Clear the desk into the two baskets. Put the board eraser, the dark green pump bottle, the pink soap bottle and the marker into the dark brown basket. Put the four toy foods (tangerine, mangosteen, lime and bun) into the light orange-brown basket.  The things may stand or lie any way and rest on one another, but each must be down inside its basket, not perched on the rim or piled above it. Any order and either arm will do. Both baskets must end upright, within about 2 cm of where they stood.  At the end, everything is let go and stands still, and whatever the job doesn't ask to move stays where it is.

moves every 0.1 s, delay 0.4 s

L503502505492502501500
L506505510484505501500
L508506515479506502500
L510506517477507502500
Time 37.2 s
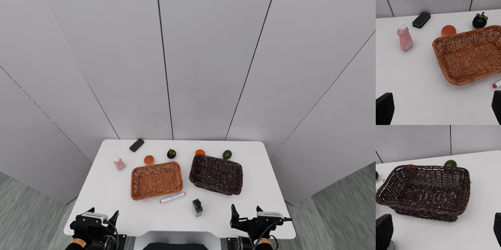C548 R562681297498546589599510498100 L417688294510556582599500488100

L510506519477506503500
L511507522477505504500
L512508525477504504500
L514509528477504505500
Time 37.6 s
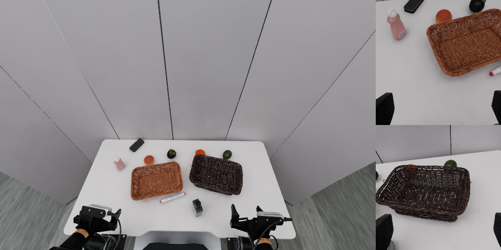C548 R562681297498546589599510498100 L419690297513569571599499483100

L518510532478503504500
L520512535479502504500
L520512537483499505500
L520512538486498505500
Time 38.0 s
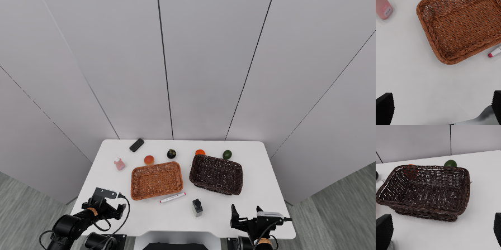C548 R562681297498546589599510498100 L422693304512587549598499478100

L520512539489496505500
L520512539492496505500
L520512539494495505500
L520512540496495505500
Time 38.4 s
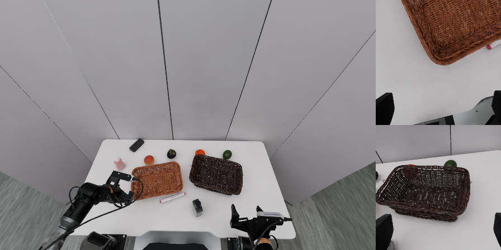C548 R562681297498546589599510498100 L428697314508596526597498476100

L520512540498494504500
L521512539499494504500
L521512539500494503500
L521512539501493503500
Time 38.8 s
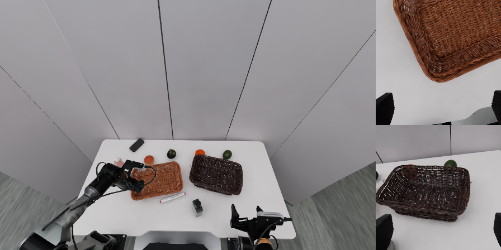C548 R562681297498546589599510498100 L435701327501599514598502480100

L522512539502493502500
L522512539503493502500
L523512539504493502500
L523512538504493501500
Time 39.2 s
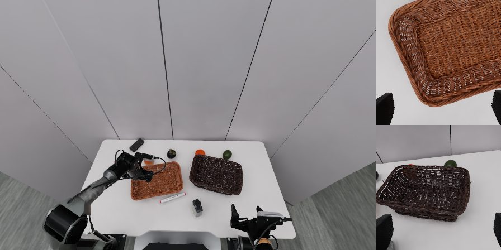C548 R562681297498546589599510498100 L441706339496599512599506486100

L523512538505493501500
L523512538505493500500
L524512538506493500500
L524511538507493500500
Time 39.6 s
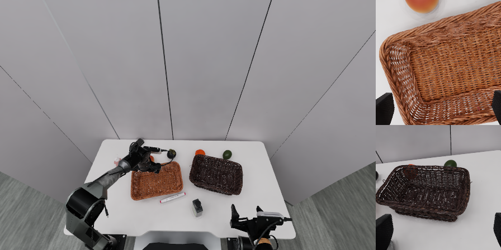C548 R562681297498546589599510498100 L448710351492599513599508494100

L525511538507493499500
L525511537508493499500
L525511537508493498500
L526511537508494498500
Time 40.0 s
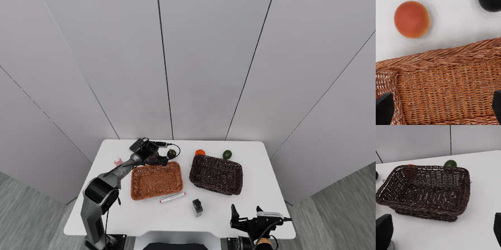C548 R562681297498546589599510498100 L455715363491598517600509502100

L525510536508495497500
L523509532507496497500
L518506523506497498500
L515505519505498498500
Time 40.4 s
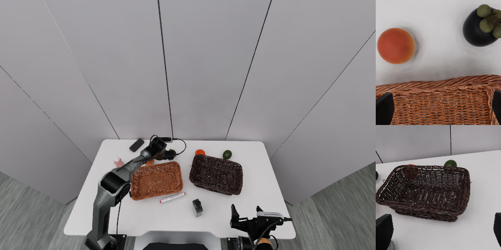C548 R562681297498546589599510498100 L463719375490597524599508510100

L513504517505499498500
L512503516505500498500
L511502513504500499500
L510501511503500499500
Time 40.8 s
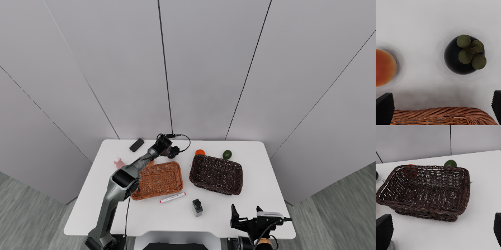C548 R562681297498546589599510498100 L469723384492595529599504515100

L509501509503500499500
L508501508
L507502508502499499500
L508501508
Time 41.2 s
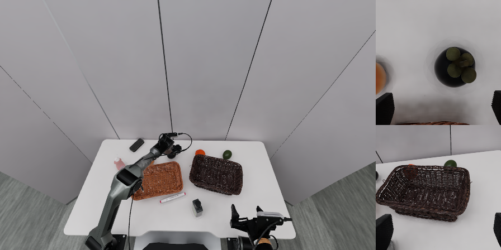C548 R562681297498546589599510498100 L472724389493594532599502515100

L506501505502500500500
L504500502
L502500500
hold
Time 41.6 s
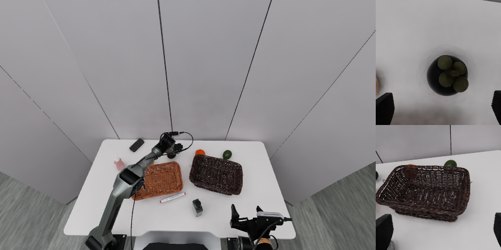C548 R562681297498546589599510498100 L474725392495594535599500515100

hold
hold
hold
hold
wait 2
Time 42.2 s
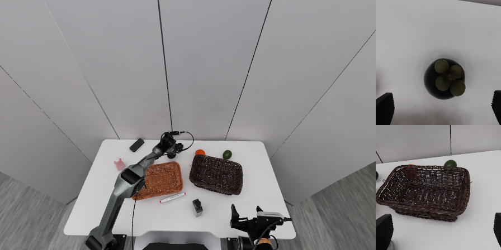C548 R562681297498546589599510498100 L475725392495593535599500515100

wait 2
L501513501
L502526503
L502535505
L501536506
L500526505
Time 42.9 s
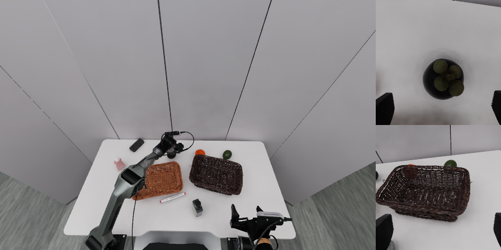C548 R562681297498546589599510498100 L476725393495593536599500515100

L499519505
L498514506
L497513506
L497511505
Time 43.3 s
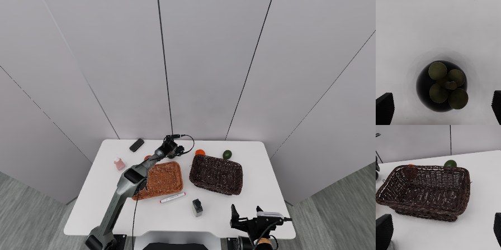C548 R562681297498546589599510498100 L476736394494593536599500515100

L498508505
L498507506
L498506506
L497506506
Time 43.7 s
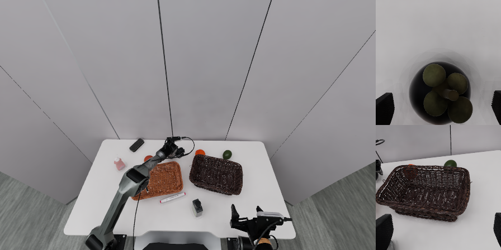C548 R562681297498546589599510498100 L477741394494593535599501514100

L497505506
L497502506
L496499505
L496497505
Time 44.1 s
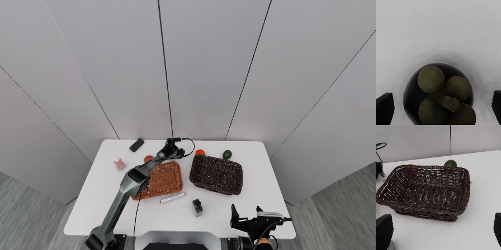C548 R562681297498546589599510498100 L477745395494593535599501514100

L496497505
L497497504
L497497504
L497498503
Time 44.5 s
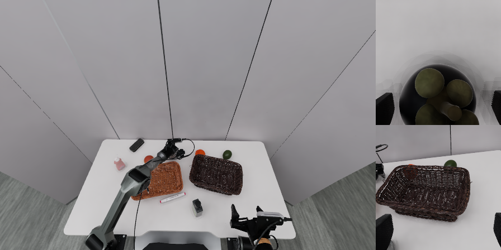C548 R562681297498546589599510498100 L477746395494593535599501514100

L498498502
hold
hold
hold
hold
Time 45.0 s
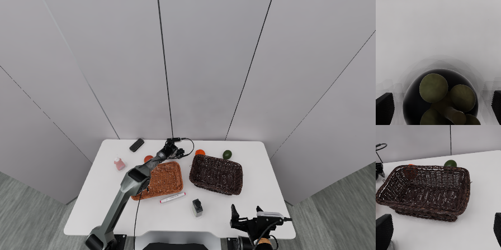C548 R562681297498546589599510498100 L476746396494593536599500515100

L501500500500500500460
L500500500500500500460
L500500500500500500460
L500500499500500500460
L500501499500500500460
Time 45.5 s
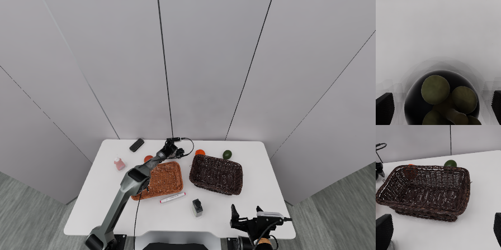C548 R562681297498546589599510498100 L476746396495593536599500515093

L500501499500500500460
L500501499500500500460
L500500499500500500460
hold
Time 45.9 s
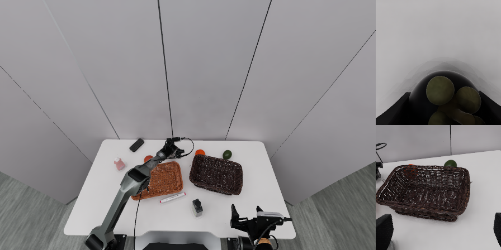C548 R562681297498546589599510498100 L476746396495593536599500515060

hold
hold
hold
L499487498
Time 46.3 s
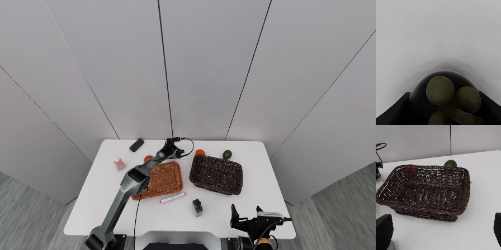C548 R562681297498546589599510498100 L476746396495593536599500515060

L499473497
L497455491
L496440487500500498490
L494437476501501496490
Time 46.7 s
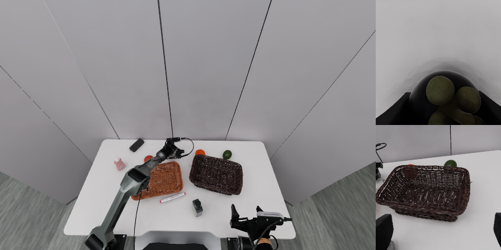C548 R562681297498546589599510498100 L476746396495593536599500515060

L493442466501501494490
L493460460500501494490
L496473461500502494490
L498487461499502494460
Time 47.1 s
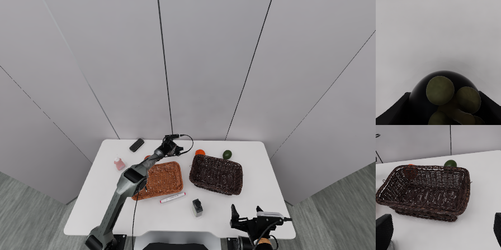C548 R562681297498546589599510498100 L474733394494593537599500516060

L500496460499502495460
L500505461498501495460
L501510463498501496490
L501518468498501496490
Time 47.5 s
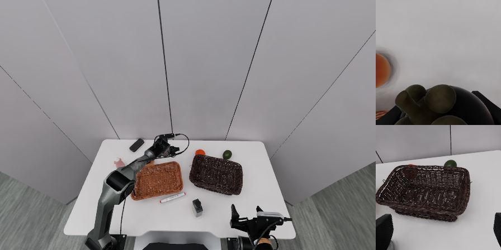C548 R562681297498546589599510498100 L470719382498593536599496515056

L501523472498500496460
L501526478499500496460
L502525484499499496460
L503519491500500496490
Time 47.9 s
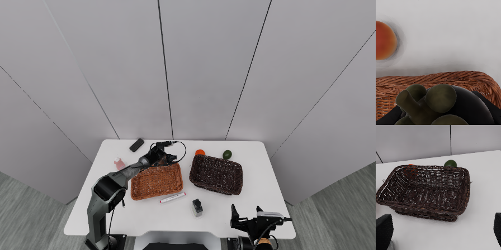C548 R562681297498546589599510498100 L467722369501594534599494513054

L504515496
L504514498
L503515498500499499490
L502514498
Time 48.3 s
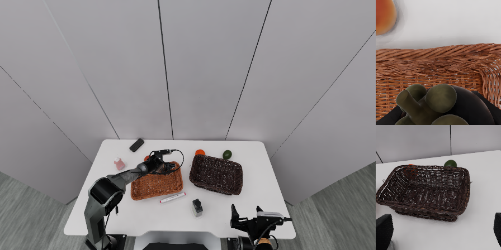C548 R562681297498546589599510498100 L466731361503595531599492514053

L502514499
L502513499
L502513499
L502513499
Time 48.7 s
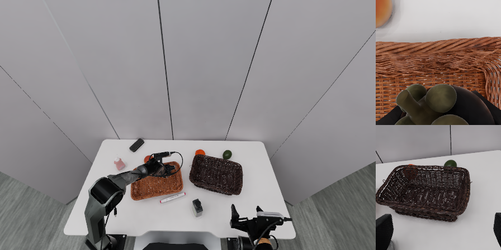C548 R562681297498546589599510498100 L466734360505595532598490515053

L502512499
L502509500
L503506500
L503505500
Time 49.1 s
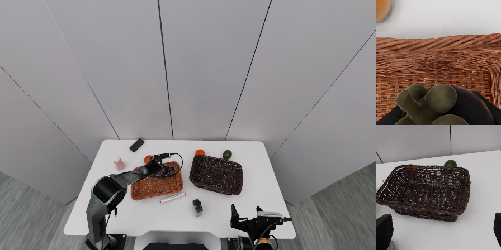C548 R562681297498546589599510498100 L465737359505595532598490515053

L502504500
L503504500
L502504499
L502503500
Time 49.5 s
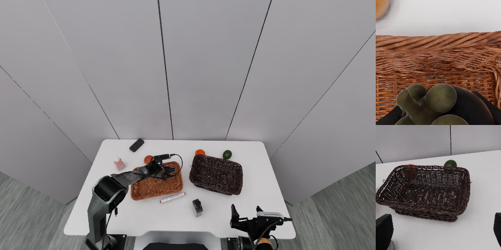C548 R562681297498546589599510498100 L465739359505595532598490515053

L502501500
hold
hold
hold
hold
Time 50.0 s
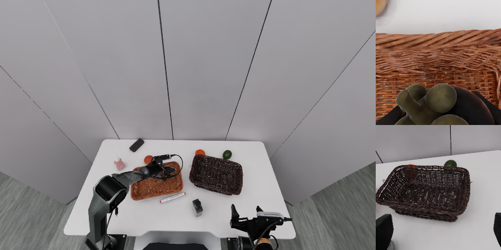C548 R562681297498546589599510498100 L466740359504595531598491515053

L501502501
L501505501
L501508501
L500507501
L500504500
L499502499
hold
L499501499
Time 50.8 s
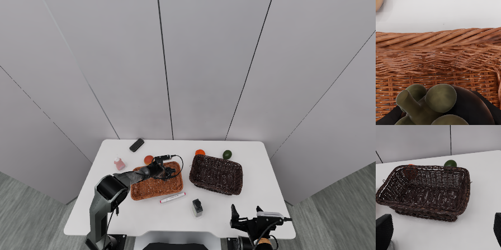C548 R562681297498546589599510498100 L466742359505595532598490515053

L499501499
L499501499
L499501499
hold
L499501499
hold
L499500500500500500540
L499499500500500500540
L500498500500500500540
L500496500500500500521
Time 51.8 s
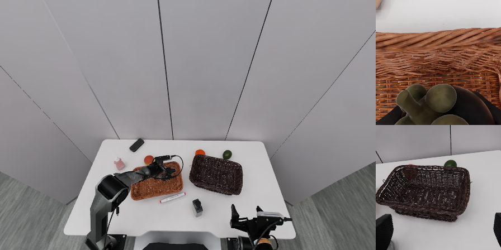C548 R562681297498546589599510498100 L466743359505595532598490514053

L499485500500500499506
L498474499
L492456504501499500500
L488443509
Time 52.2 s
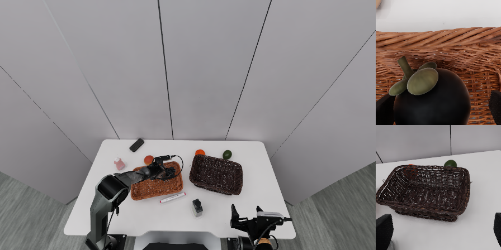C548 R562681297498546589599510498100 L466743359505595532598490514096

L480444518499498501500
L472450523497499502500
L468467525495499503500
L467479524494499503500
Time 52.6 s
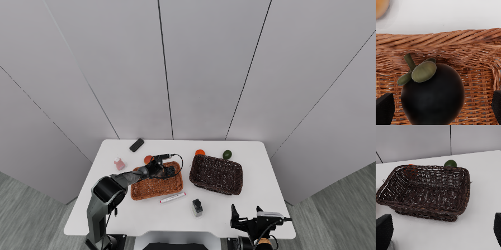C548 R562681297498546589599510498100 L465736359504595532599491514099

L469492524493499503500
L469502524491499503500
L471508522490500502500
L474509519491501501500
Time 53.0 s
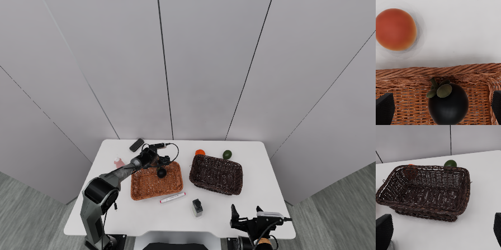C548 R562681297498546589599510498100 L457722367501595530599494516099

L481506513493501500500
L486505511495500500500
L489503510496500500500
L490503509497500499500
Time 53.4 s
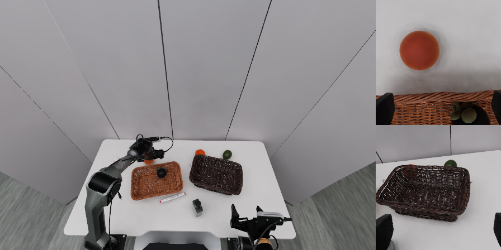C548 R562681297498546589599510498100 L447722376498598522599499517099

L491502507
L492501506498499499500
L494500505
L494500505499498499500
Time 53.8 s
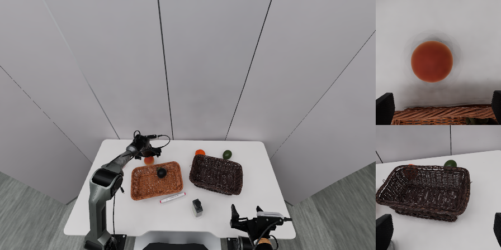C548 R562681297498546589599510498100 L443725380496598517599501517099

L494500505
L493500505
L495500504
L498499502
